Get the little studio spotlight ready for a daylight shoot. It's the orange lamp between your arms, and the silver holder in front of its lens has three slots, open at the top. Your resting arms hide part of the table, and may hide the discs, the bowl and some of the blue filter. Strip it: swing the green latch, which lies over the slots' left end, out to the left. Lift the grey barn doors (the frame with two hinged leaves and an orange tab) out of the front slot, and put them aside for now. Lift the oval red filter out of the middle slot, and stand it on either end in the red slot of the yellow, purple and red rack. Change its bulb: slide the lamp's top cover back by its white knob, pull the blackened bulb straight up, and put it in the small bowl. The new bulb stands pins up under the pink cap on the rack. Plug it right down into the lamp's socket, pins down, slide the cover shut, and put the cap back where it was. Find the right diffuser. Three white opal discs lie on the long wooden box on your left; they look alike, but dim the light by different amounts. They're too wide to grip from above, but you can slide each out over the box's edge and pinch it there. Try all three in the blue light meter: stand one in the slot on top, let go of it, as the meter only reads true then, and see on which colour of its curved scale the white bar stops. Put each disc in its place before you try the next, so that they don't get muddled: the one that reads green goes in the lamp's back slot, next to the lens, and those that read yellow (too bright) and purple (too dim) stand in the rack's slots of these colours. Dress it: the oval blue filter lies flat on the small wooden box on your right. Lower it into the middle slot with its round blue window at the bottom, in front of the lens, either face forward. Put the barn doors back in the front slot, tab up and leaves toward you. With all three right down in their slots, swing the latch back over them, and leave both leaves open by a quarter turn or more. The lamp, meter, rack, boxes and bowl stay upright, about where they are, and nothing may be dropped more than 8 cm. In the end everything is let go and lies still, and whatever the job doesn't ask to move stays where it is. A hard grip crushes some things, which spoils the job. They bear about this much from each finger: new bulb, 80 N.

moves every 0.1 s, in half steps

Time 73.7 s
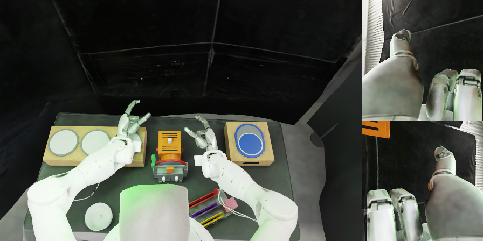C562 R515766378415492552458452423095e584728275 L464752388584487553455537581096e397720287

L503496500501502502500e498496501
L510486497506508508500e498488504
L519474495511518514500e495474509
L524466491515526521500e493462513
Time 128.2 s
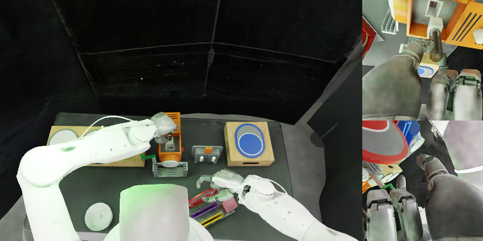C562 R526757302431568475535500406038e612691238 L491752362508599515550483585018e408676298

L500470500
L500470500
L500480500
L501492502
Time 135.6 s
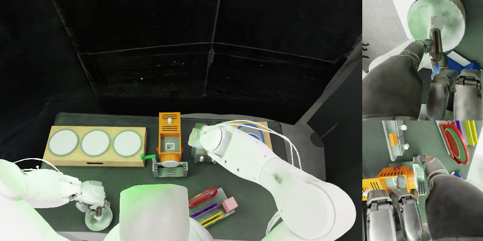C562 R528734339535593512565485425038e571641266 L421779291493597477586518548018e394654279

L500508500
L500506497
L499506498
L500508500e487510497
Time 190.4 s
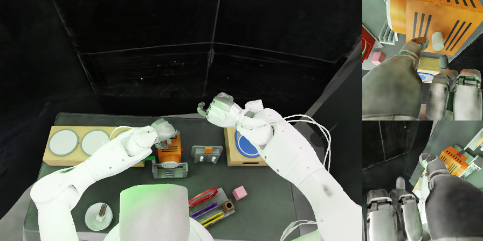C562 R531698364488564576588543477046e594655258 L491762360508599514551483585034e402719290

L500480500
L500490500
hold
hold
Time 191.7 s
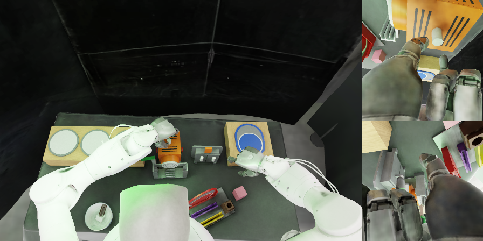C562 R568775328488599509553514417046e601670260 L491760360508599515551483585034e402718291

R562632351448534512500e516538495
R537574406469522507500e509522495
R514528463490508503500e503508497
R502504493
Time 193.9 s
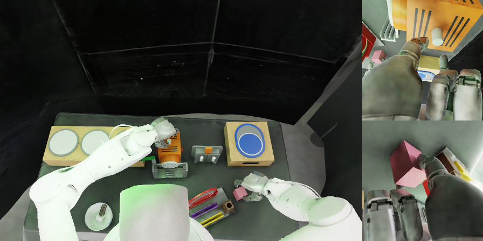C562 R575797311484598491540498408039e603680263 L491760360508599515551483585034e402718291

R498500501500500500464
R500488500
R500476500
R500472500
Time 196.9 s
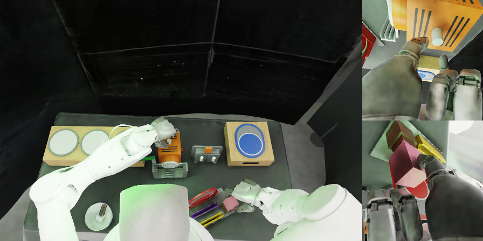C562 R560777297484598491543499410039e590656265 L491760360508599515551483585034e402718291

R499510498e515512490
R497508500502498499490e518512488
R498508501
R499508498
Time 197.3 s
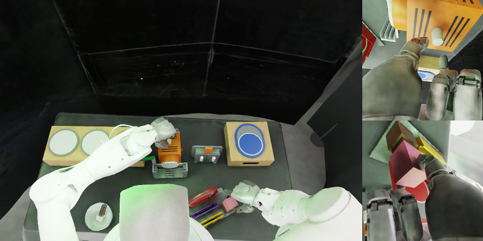C562 R559779297485598491544499410039e593658264 L491760360508599515551483585034e402718291

R499506498
R498506501
R500508500e514510491
R500508500e514512489
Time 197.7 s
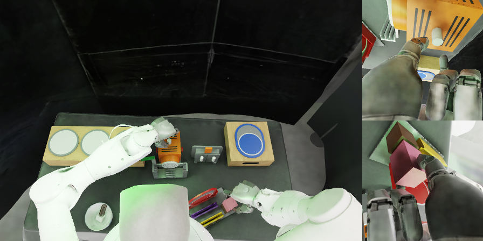C562 R559781297485598492544499410039e594659263 L491760360508599515551483585034e402718291

R500506500
R499506498
R499506498
R498506501
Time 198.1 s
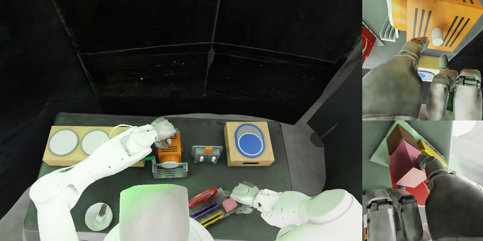C562 R559782297485598492544499410039e595661263 L491760360508599515551483585034e402718291

R498506501
R499504498e509508492
Re508504491
hold
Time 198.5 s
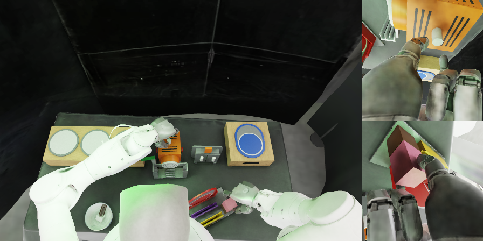C562 R559783297485598492544499410039e596662263 L491760360508599515551483585034e402718291

hold
hold
R498500501500498500525
R498500501500498500525
R500500500500500500520
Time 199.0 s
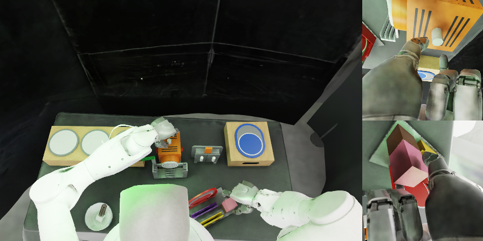C562 R559783297485598491545499411057e596662263 L491760360508599515551483585034e402718291

hold
hold
hold
hold
R500488500500500500488
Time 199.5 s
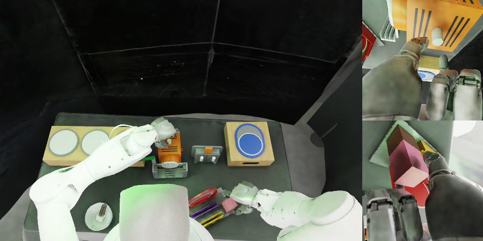C562 R559782297485598492544499410057e596661262 L491760360508599515551483585034e402718291

R500476500500500500488
R500472500500500500494
R500472500
R500472500
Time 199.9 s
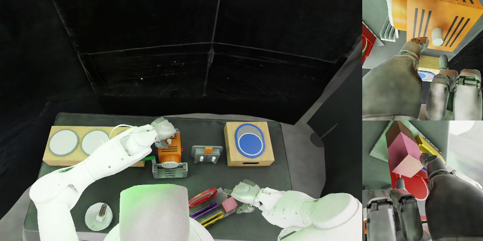C562 R559777297485598492544499410048e594657260 L491760360508599515551483585034e402718291

R500480500
R502492499e484486508
Re486492511
hold
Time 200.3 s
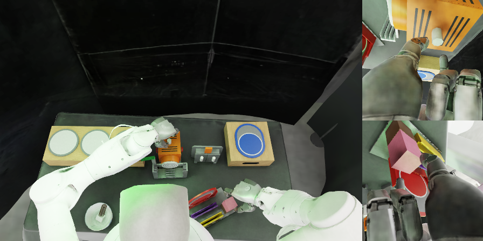C562 R559775297485598492544499410048e591654261 L491760360508599515551483585034e402718291

hold
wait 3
R514476558516500492500e485486507
R538412686552504481500e451458516
R533342767579504477500e427442521
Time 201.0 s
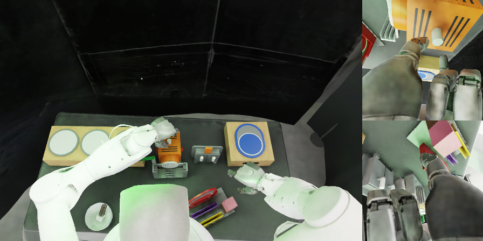C562 R564762322494598517543518412048e586649262 L491760360508599515551483585034e402718291

R507348711567500484500e437454515
R494428588529498494500e471480506
R497486515
hold
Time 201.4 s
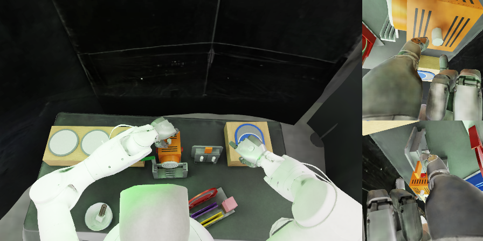C562 R564748341498593537545534418048e579644264 L491760360508599515551483585034e401718291

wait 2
L474510516495492504500e498494501
L420526547482478512500e495476507
L375532565474466516500e490464510
L395516552482472512500e491470508
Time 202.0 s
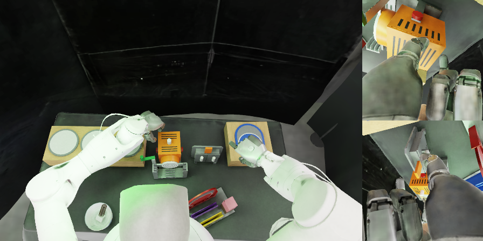C562 R564748341498593537545534418048e579644264 L474765369499600502536498593034e400714292

L454504522492488506500e497486503
L494500502
hold
hold
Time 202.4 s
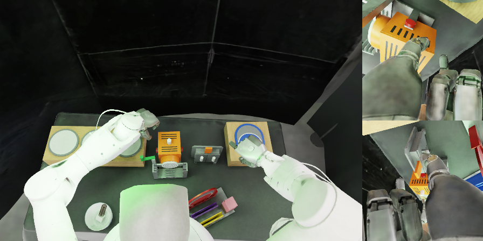C562 R564748341498593537545534418048e579644264 L470765371497600500533501594034e400712292

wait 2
L484510508496494501500e501498502
L441532525486480501500e503494503
L392548541478468502500e501488504
L367548546476460502500e502486506
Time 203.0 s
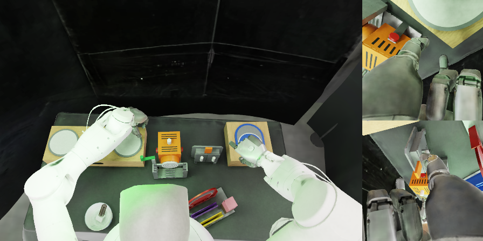C562 R564748341498593537545534418048e579644264 L454772377497599487516513598034e400711293

L372534539480462501500e502486506
L416518524490476500500e501490504
L466506509497490500500e500496500
L494500502
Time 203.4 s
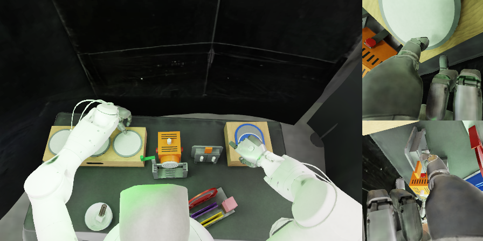C562 R564748341498593537545534418048e579644264 L440776381499598480501520598034e401709294

hold
hold
hold
L500512500500500500512
L499524498500500500512
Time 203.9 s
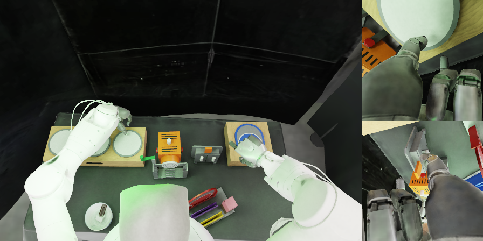C562 R564748341498593537545534418048e579644264 L439777381500598480501520598042e401709294

L500528497500500500507
L500522497
L502518499
L501510494
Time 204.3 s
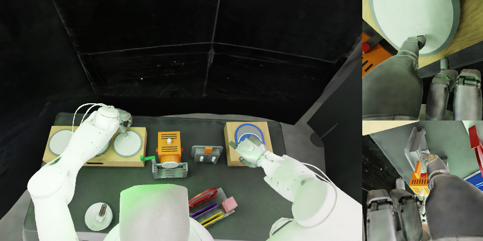C562 R564748341498593537545534418048e579644264 L439781381500598481501519598045e402711294

L501504489
L499502480
L499502473
L496500480
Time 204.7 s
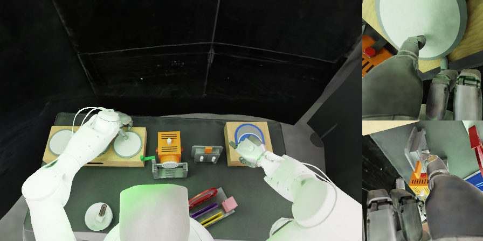C562 R564748341498593537545534418048e579644264 L440782376500598481501519598045e398712291

L496502480
L497502474
L496502480
L496500480
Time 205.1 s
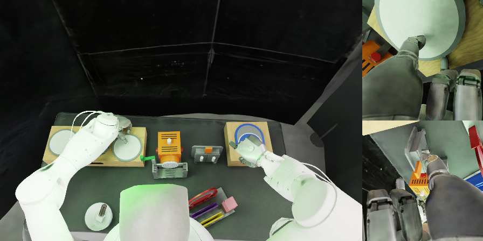C562 R564748341498593537545534418048e579644264 L440782372500598481501519598045e394712288

L500500474
L498502478
L499502480
L500502477
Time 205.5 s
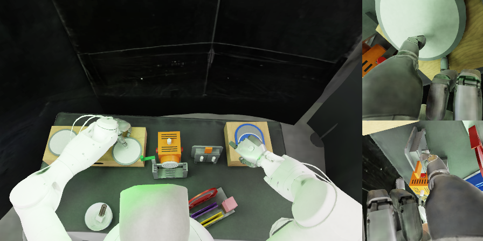C562 R564748341498593537545534418048e579644264 L440782367500598481501519598045e390712286

L498502478
L498502481
L498502481
L498502481
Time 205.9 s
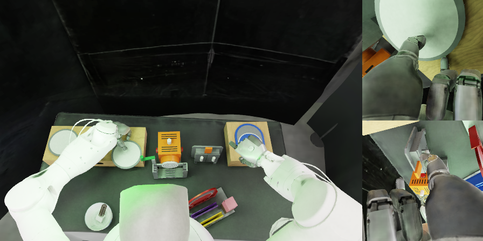C562 R564748341498593537545534418048e579644264 L440782363500598481501519598045e388712283

L499502486
L499490493500500500488
L499476498500500500488
L498470501500500500494
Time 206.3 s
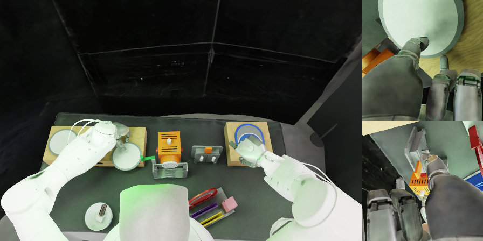C562 R564748341498593537545534418048e579644264 L439780362500598480501520598035e386711282

L500472500
L500476500
L498486501
L498496501
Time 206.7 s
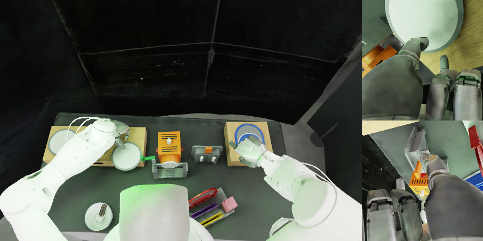C562 R564748341498593537545534418048e579644264 L439775362500598480501520598035e385709282

hold
hold
L500500497e499500498
L507504492498498494500e495502494
L513508484496494483500e490506488
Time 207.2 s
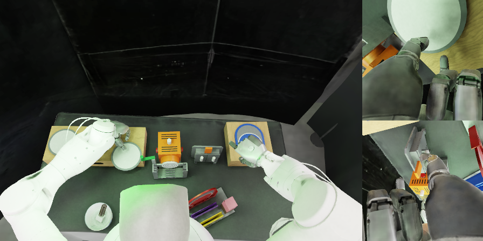C562 R564748341498593537545534418048e579644264 L440775361504598479501521598035e385710281

L517508476495490475500e484510480
L520508471492486471500e481510474
L522506467491480466500e479510471
L521502465490476462500e475510463
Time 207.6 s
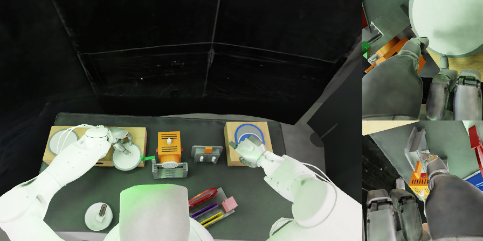C562 R564748341498593537545534418048e579644264 L445776355530592476494527596035e381712275

L516500466488472460500e473510460
L510496468487468459500e473506457
L503490469484462459500e472502453
L494488471483458460500e471500451
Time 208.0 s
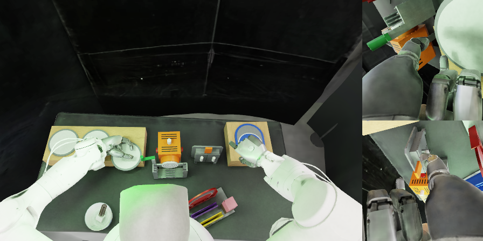C562 R564748341498593537545534418048e579644264 L447775348563575480481540589035e375713266

L487488472481456461500e472496450
L480490475479454465500e474490452
L471492477478452469500e475486453
L464494478474452472500e478482454
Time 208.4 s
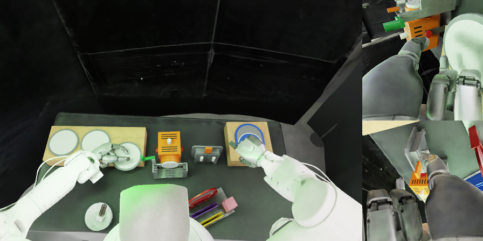C562 R564748341498593537545534418048e579644264 L443772343584553496465561572035e370710257

L460500476474452475500e480480457
L461504475472454479500e481476461
L462508472471458483500e485474466
L462510472473460486500e488474469
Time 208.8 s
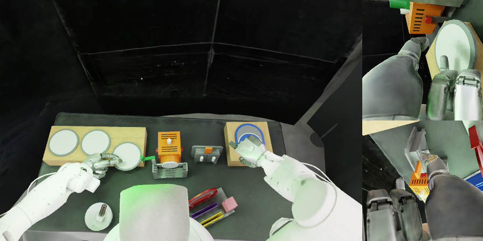C562 R564748341498593537545534418048e579644264 L435773338590541516457579544035e366706249

L463514471474464490500e489474473
L468514470475468492500e492476478
L474512472478474492500e493478482
L480512475482480494500e494482487
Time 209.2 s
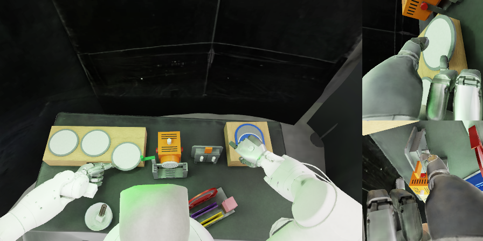C562 R564748341498593537545534418048e579644264 L430775332587539529455587520035e365701245

L486508480487486497500e497488490
L491506486492492499500e498492494
L498504494e499496498
hold
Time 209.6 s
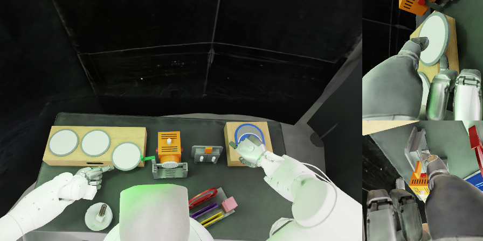C562 R564748341498593537545534418048e579644264 L428776330586539532455588513035e364700244

hold
hold
hold
L503506497498498494500e501504502
L515522496494494477500e504518505
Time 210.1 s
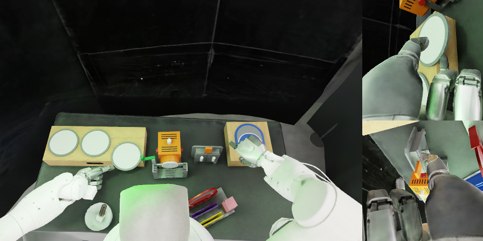C562 R564748341498593537545534418048e579644264 L429777329588536533459591511035e364701244

L526536497490488459500e507534512
L528542500490482449500e510542515
L520538509491478448500e513544516
L510530512493476457500e513538513
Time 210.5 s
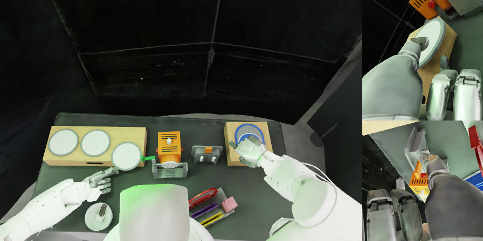C562 R564748341498593537545534418048e579644264 L433785330589506544493600500035e366708246

L503518510497482474500e508524507
L500508503500494490500e503510503
hold
hold
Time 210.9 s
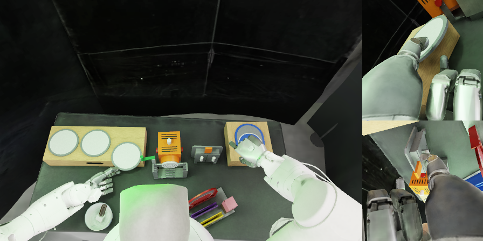C562 R564748341498593537545534418048e579644264 L433787331587500549501600499035e367711247

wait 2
L503500510
L508500519
L508500519
L507500518
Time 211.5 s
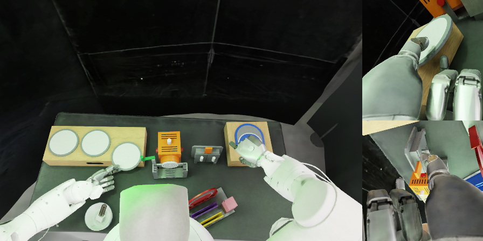C562 R564748341498593537545534418048e579644264 L434787334587499549501600500035e368713249

L507500515
L507500515
L506500513
L503500507
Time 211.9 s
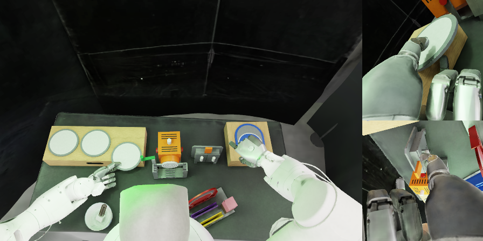C562 R564748341498593537545534418048e579644264 L436787337587499549501600500035e369715250

L501500502500500500466
L500500500500500500466
L500500500500500500494
hold
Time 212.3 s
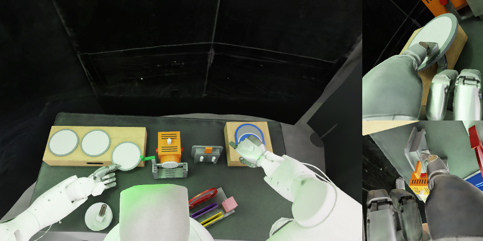C562 R564748341498593537545534418048e579644264 L436787337587499549501600500004e369715250

hold
hold
L500488500
L500476500
L498472501
